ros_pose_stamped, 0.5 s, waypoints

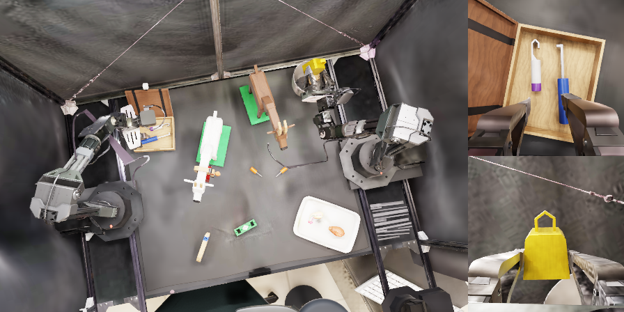R 323 -307 196, 100 -2 7, 1 -87 -49, 50. L 259 311 60, 1 -30 -95, -100 -5 0, 34. Camera -89 61 1346, 15 -4 -99, -19 -98 1
right_pose: {position: {x: 0.3232, y: -0.3066, z: 0.1958}, orientation: {x: -0.658, y: 0.181, z: -0.709, w: 0.177}}
right_gripper: {position: 0.0496}
left_pose: {position: {x: 0.2589, y: 0.3113, z: 0.0600}, orientation: {x: 0.717, y: -0.680, z: 0.110, w: 0.105}}
left_gripper: {position: 0.0340}

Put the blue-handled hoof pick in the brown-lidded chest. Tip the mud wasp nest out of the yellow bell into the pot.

right_pose: {position: {x: 0.3232, y: -0.3063, z: 0.1959}, orientation: {x: -0.658, y: 0.180, z: -0.709, w: 0.177}}
right_gripper: {position: 0.0393}
left_pose: {position: {x: 0.2739, y: 0.3072, z: 0.0613}, orientation: {x: 0.722, y: -0.669, z: 0.129, w: 0.117}}
left_gripper: {position: 0.0356}
